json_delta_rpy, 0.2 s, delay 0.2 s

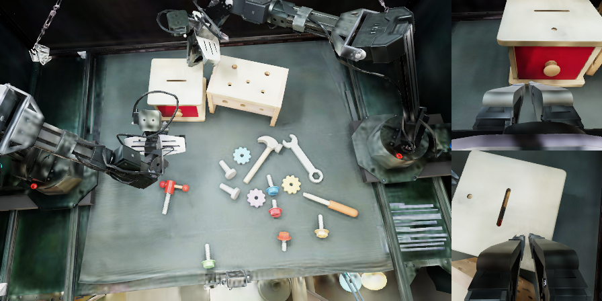R 263 83 139, -11 56 -82, 99 17 -1, 3. L 106 175 74, 85 -6 -53, -7 -100 0, 4. Camera -244 20 825, 33 -2 -94, -8 -100 0

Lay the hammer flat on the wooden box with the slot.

{"right": {"position": {"x": -4.9, "y": -1.5, "z": 11.6}, "rotation": {"roll": -0.1, "pitch": 0.1, "yaw": 0.0}, "grip": 0.04}}
